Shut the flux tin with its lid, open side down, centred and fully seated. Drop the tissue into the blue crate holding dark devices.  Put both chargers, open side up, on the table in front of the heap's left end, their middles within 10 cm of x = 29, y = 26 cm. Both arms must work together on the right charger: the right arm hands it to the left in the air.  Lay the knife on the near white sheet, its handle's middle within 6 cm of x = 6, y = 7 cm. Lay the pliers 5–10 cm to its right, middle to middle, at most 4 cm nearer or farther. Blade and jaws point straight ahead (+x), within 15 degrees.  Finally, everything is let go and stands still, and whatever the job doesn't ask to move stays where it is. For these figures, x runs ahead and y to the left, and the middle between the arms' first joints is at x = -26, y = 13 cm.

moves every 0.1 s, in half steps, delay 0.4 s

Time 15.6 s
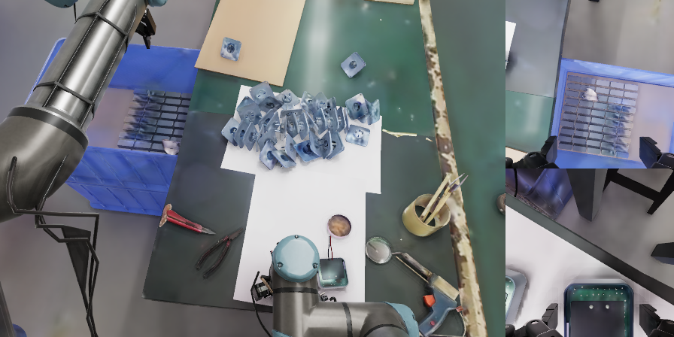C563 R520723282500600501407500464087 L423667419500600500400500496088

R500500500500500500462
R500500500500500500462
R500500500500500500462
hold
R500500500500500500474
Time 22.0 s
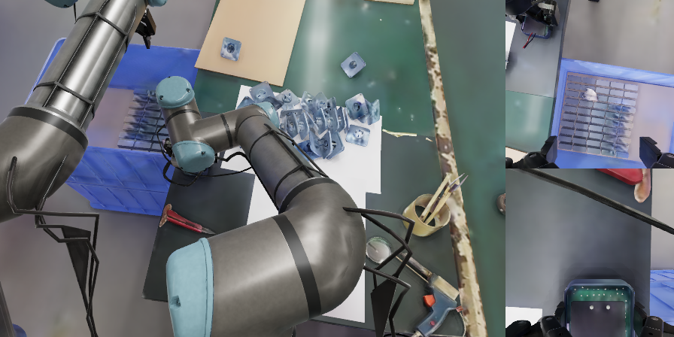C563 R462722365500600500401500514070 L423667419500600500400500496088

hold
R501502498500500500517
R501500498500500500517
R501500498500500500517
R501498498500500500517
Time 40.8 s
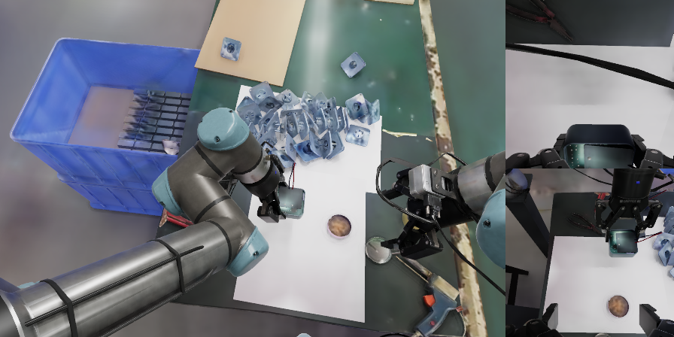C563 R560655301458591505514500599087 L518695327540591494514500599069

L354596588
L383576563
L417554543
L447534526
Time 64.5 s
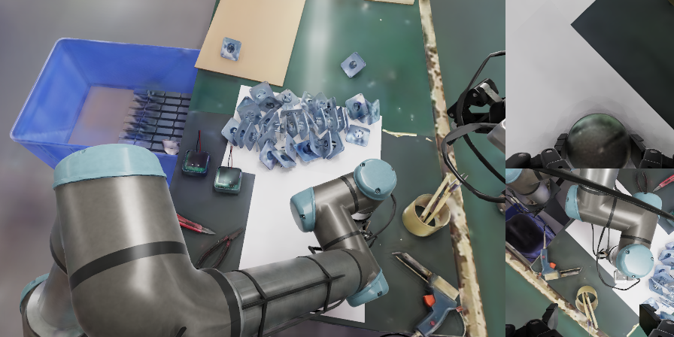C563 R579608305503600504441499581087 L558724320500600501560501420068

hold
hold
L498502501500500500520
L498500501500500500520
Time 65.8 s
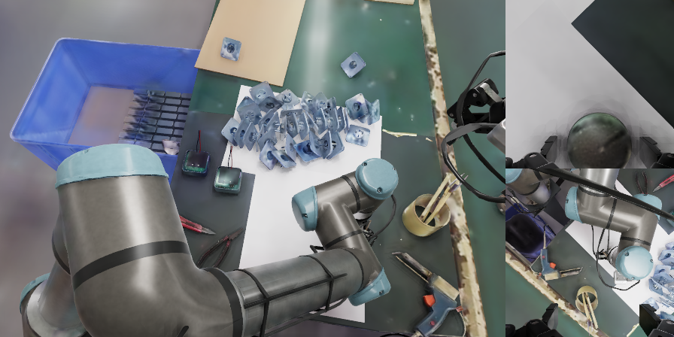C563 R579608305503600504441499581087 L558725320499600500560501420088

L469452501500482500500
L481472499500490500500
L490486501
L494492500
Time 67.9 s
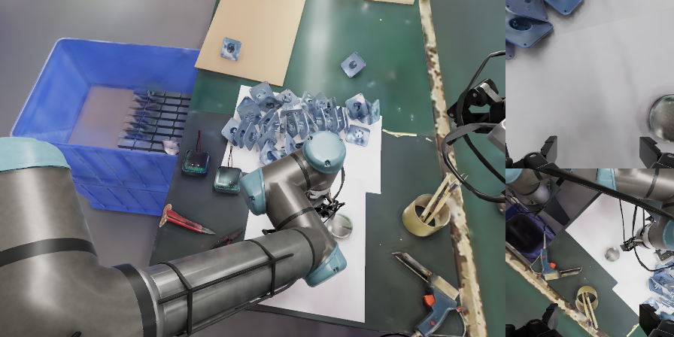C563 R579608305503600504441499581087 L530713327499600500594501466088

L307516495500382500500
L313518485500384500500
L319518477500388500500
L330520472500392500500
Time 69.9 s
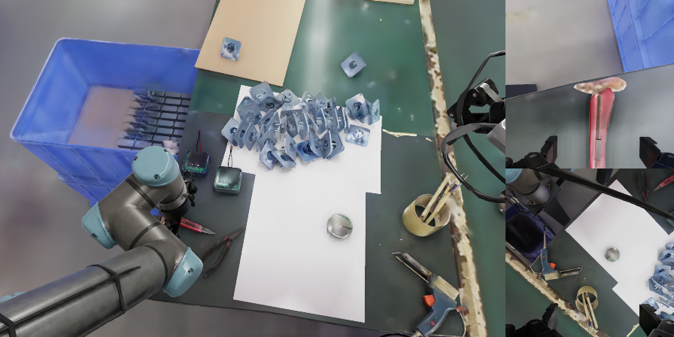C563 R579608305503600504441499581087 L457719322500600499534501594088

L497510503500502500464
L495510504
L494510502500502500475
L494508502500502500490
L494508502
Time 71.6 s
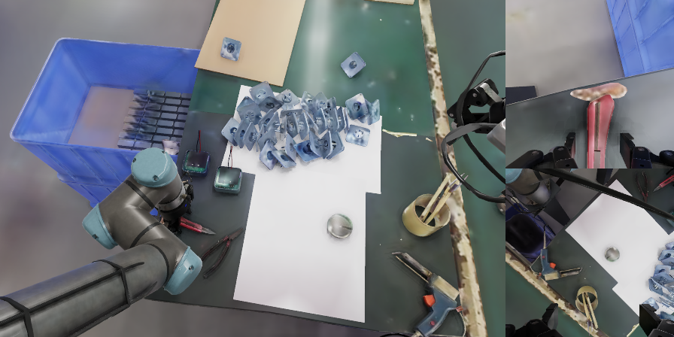C563 R579608305503600504441499581087 L456723323500600499535501594052

hold
hold
hold
hold
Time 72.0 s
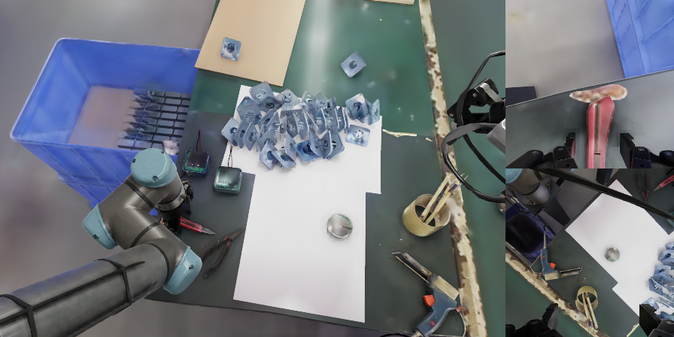C563 R579608305503600504441499581087 L455723323500600499535501594052

hold
L500500500500500500460
L500500500500500500460
L500500500500500500460
hold
L502498499500500500469
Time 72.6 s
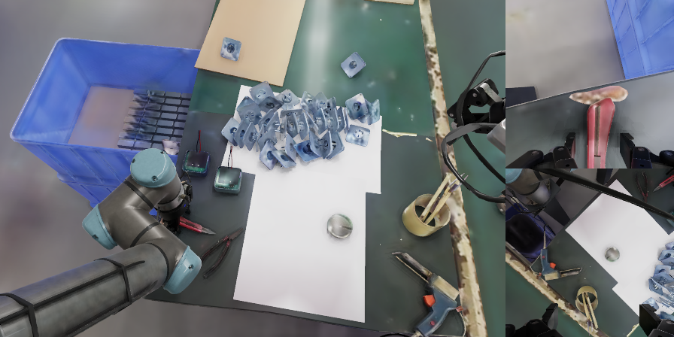C563 R579608305503600504441499581087 L455724323500600499535501594052

L500498500500500500483
L506474498500498500483
L510450497500498500483
L536422488500484500490
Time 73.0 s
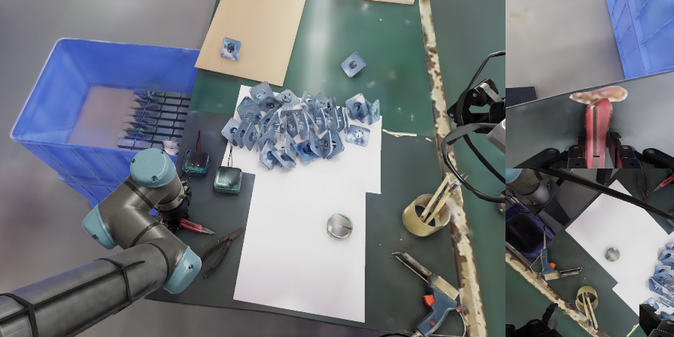C563 R579608305503600504441499581087 L455724323500600499535501594028

L558400479500470500490
L580386469500456500490
L593376463500448500490
L602370458502442499490
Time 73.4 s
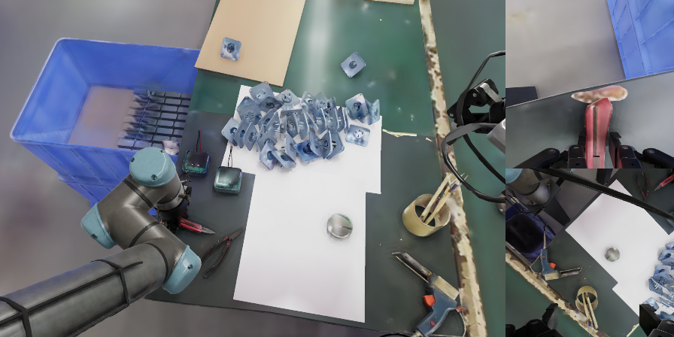C563 R579608305503600504441499581087 L455722323500600499535501594028

L606368457502440499490
L601376459502444499490
L593386461500448500490
L569416472500462500490
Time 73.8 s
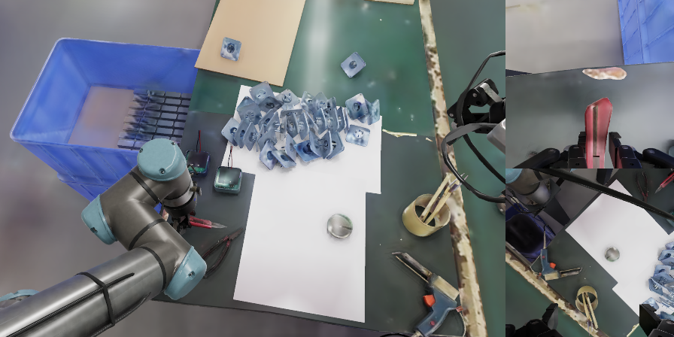C563 R579608305503600504441499581087 L464709320500600499519501598028

L544444481500476500490
L526468488500486500490
L513484494500494500490
L508492498
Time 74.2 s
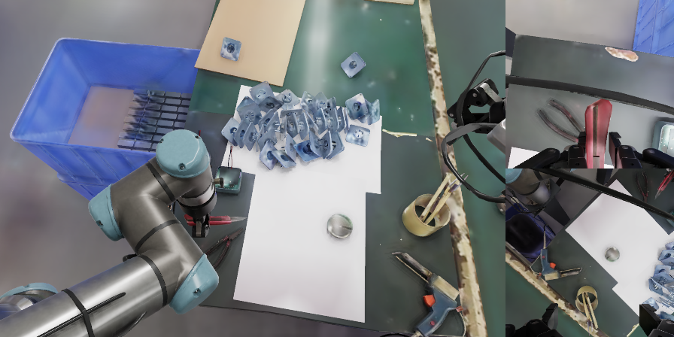C563 R579608305503600504441499581087 L474695315500600500498500600028

L504494499
L504496499
hold
hold
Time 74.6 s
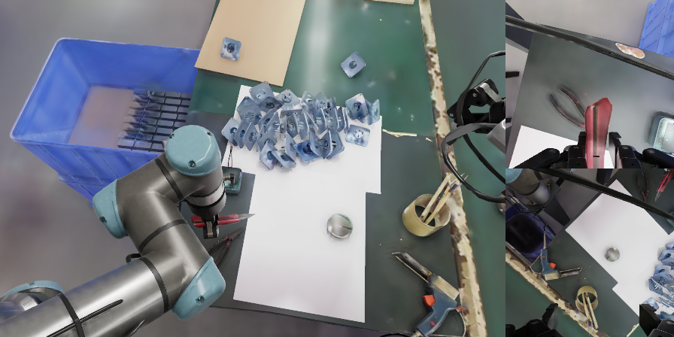C563 R579608305503600504441499581087 L480689313500600499488501599028

hold
L501502502
L504506501500494500490
L513512501500488500490
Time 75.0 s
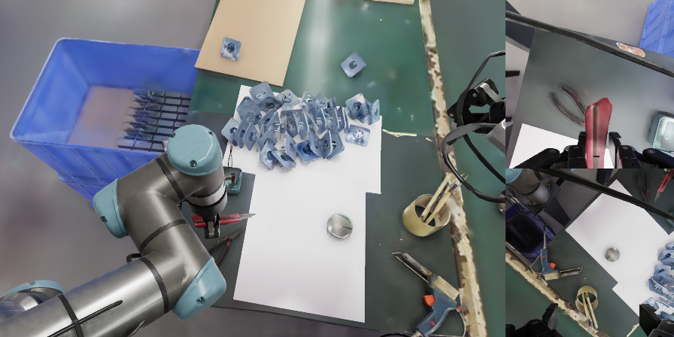C563 R579608305503600504441499581087 L480688313500600499487500599028

L522520498500480500490
L532526497500470500490
L542534494500462500490
L547542491500454500490
L555548488500448500490
L560552485500442500490
L565558481500438500490
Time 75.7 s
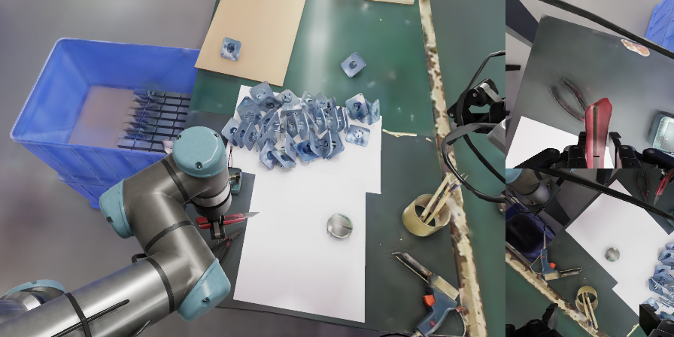C563 R579608305503600504441499581087 L482690313500600500482500598028

L569562478500434500490
L570564476500430500490
L571568473500428500490
L570568469500426500490
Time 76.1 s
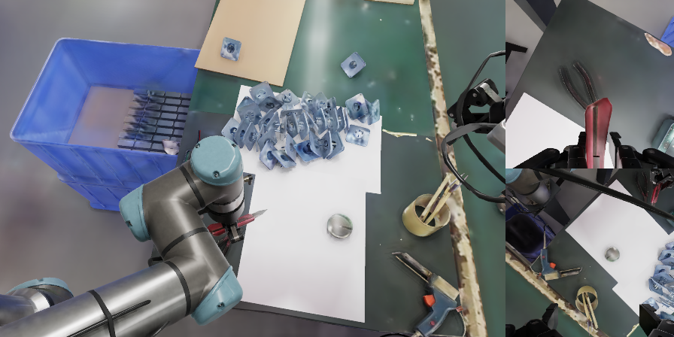C563 R579608305503600504441499581087 L488694312500600500463500593028

L568568468500428500490
L565568465500428500490
L561566466500430500490
L555564466500434500490
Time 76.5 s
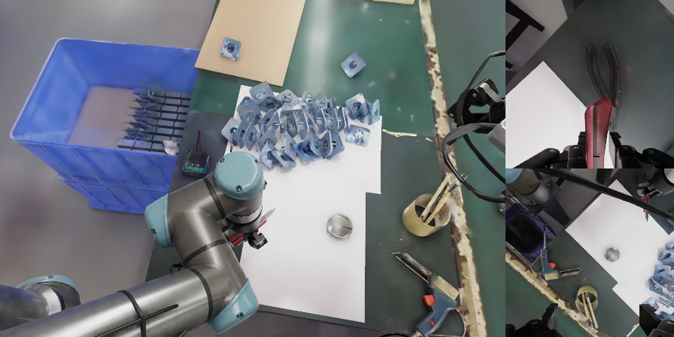C563 R579608305503600504441499581087 L497701309501600500439500579028

L551560467500438500490
L545556468498444501490
L537550471498450501490
L532542474498458501490
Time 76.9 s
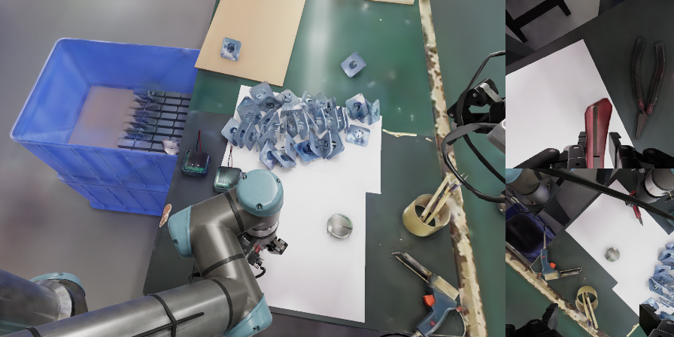C563 R579608305503600504441499581087 L505709305501600500418501557028

L525534478501466502490
L516526483501476502490
L509518489501484502490
L505512495500492500490
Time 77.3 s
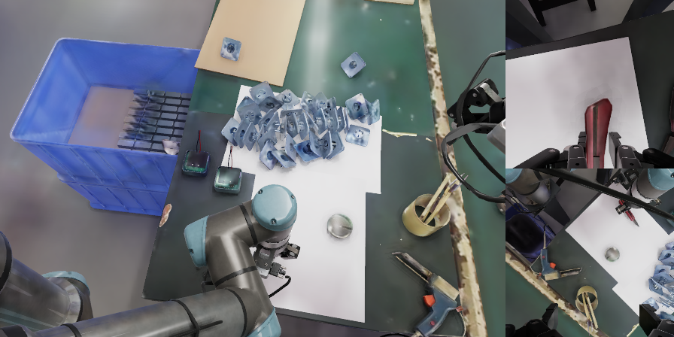C563 R579608305503600504441499581087 L512717301501600500405501532028

L501508498
L499506498
L498504499
L498502499
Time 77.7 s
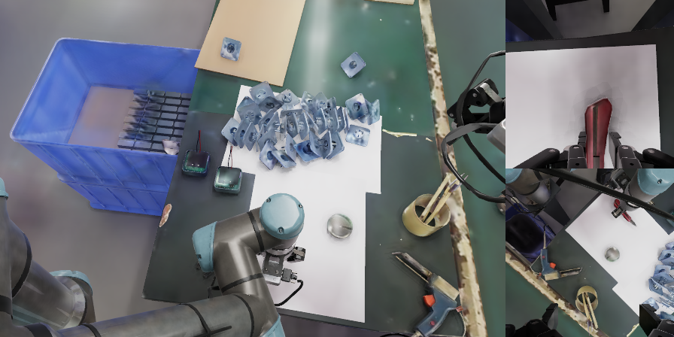C563 R579608305503600504441499581087 L515720299500600500402500521028

hold
hold
hold
hold
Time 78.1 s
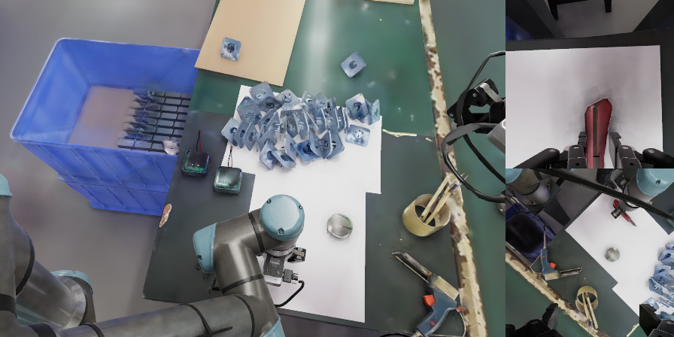C563 R579608305503600504441499581087 L515720299501600500402501520028

L500502500
L500504500
L500506500
L500508500
L500508500
L500506500
L500506500
L500508500
L500508500
L500508500
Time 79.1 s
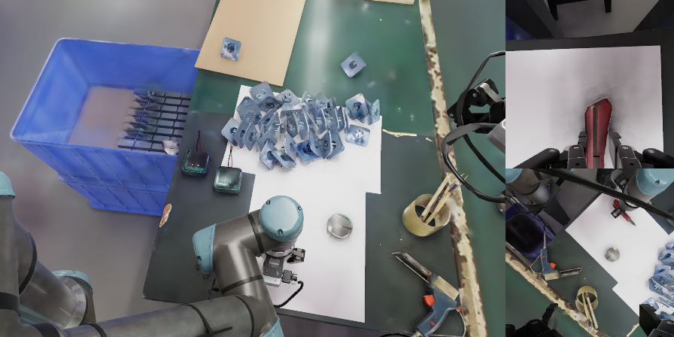C563 R579608305503600504441499581087 L515721299501600500402501520028

L501508502
L501508502
L501508502
L500506500
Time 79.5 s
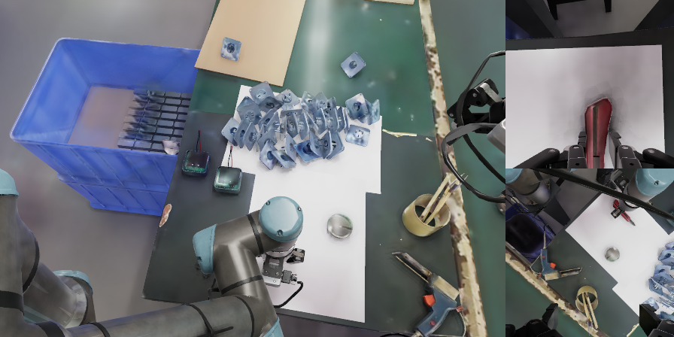C563 R579608305503600504441499581087 L515722299501600500402501520028

hold
hold
hold
L500500500500498500540
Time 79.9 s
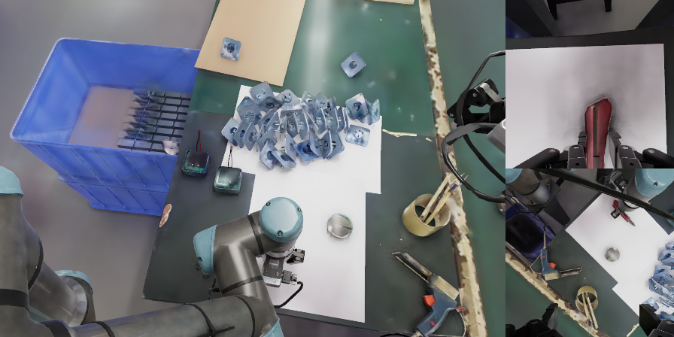C563 R579608305503600504441499581087 L515723299501600500402501520028

L500498500500500500540
L500496500500500500540
L500496500500500500540
L491472505500498500540
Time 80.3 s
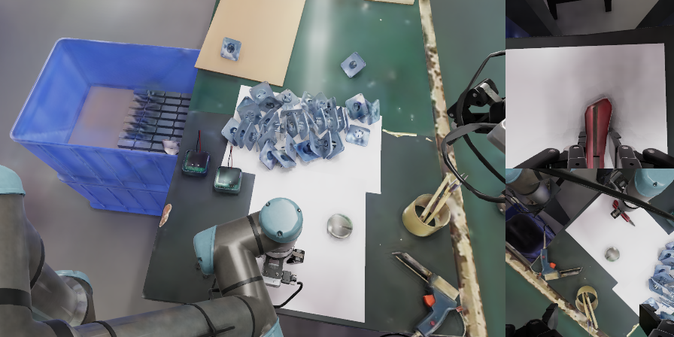C563 R579608305503600504441499581087 L515724299501600500402501520028

L482448509502496499539
L454422521506488498523
L430402531508482498520
L405388540512476497517
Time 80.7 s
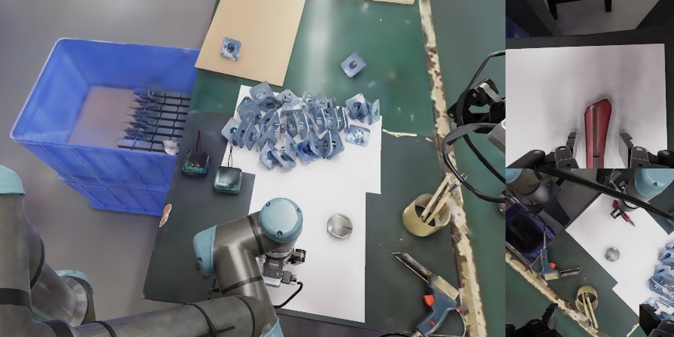C563 R579608305503600504441499581087 L514723298501600500402501520057

L388382545512472497506
L379378549513470496500
L375378550513470494500
L373376551513470494500
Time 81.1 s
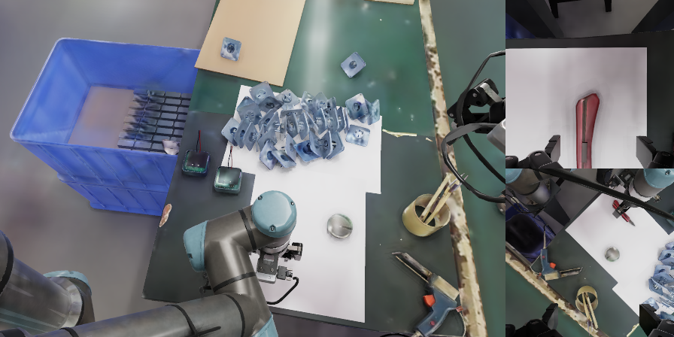C563 R579608305503600504441499581087 L510715301501600502401501516085

L403406538511478495500
L401406539512476497500
L399404539512476497500
L387394543512474497500
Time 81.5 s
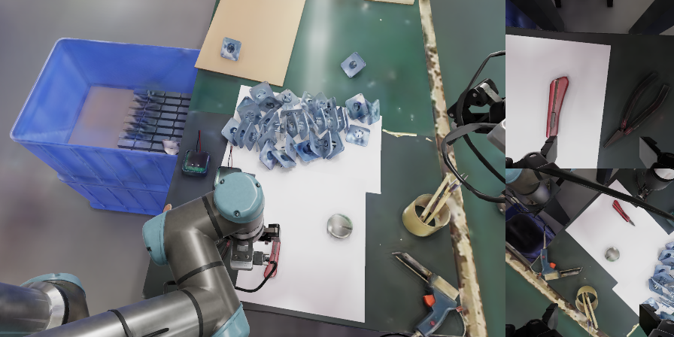C563 R579608305503600504441499581087 L496701306502600507400502504088

L382382546513472494500
L377376550513470494500
L405404538509476495500
L403404538512476497500
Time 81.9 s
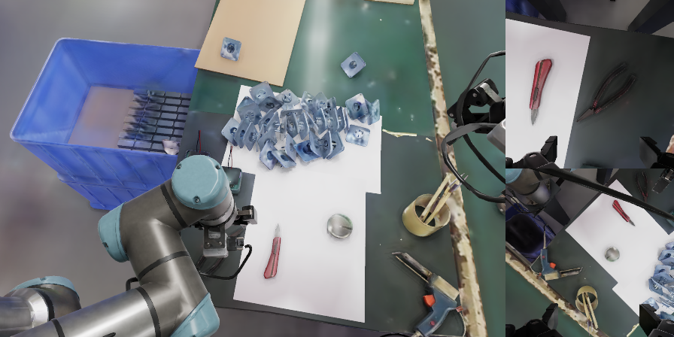C563 R579608305503600504441499581087 L484689311503599512400504494088

L399400539512476497500
L390390544512474497500
L380382547513472494500
L376376548513470494500
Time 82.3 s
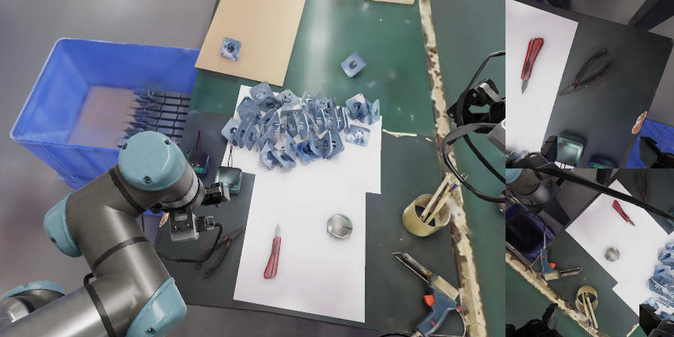C563 R579608305503600504441499581087 L471676317503598517402507483088

L373374549513470494500
L403404538512478497500
L403404538512478497500
L401402539512476497500
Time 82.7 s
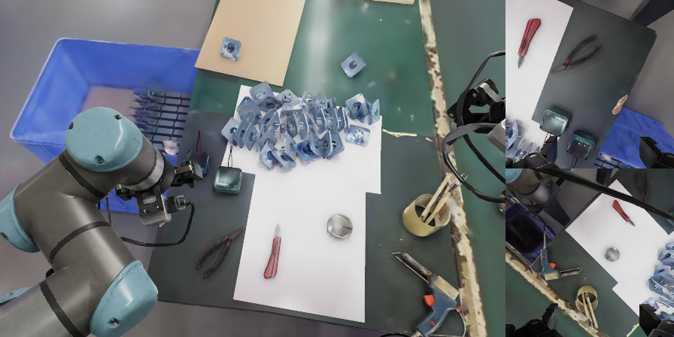C563 R579608305503600504441499581087 L460665321503598522404509474088

L399400539512476497500
L397398540512476497500
L421422529508482498500
L447446519506488498500
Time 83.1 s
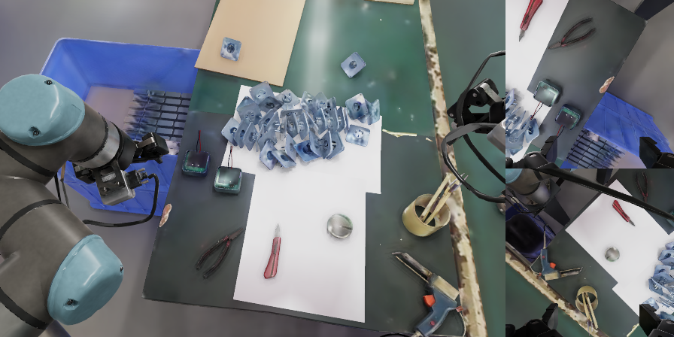C563 R579608305503600504441499581087 L445651327502596527408513463088

L470470511504494499500
L485484504
L492492502
L496494501
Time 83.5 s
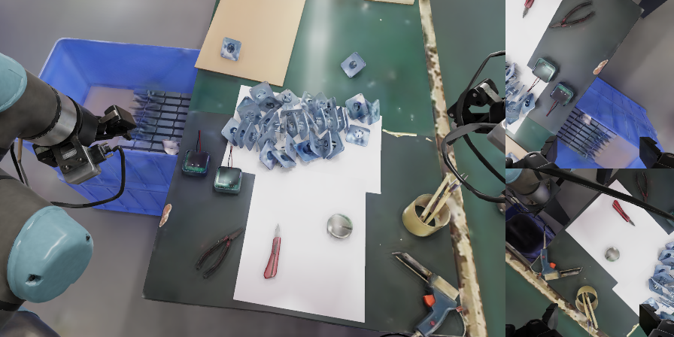C563 R579608305503600504441499581087 L434639332501595532412516455088

L498496501
hold
hold
hold
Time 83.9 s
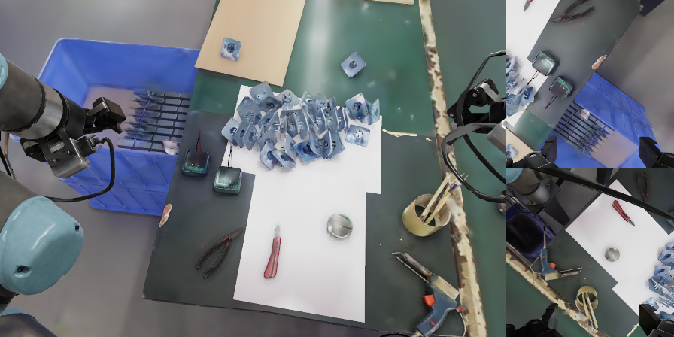C563 R579608305503600504441499581087 L431637333500594533413516454088

hold
R498508507
R488526524
R474556553501496502500
R453596584499494502500
R424636611499492502500
R386676631499490502500
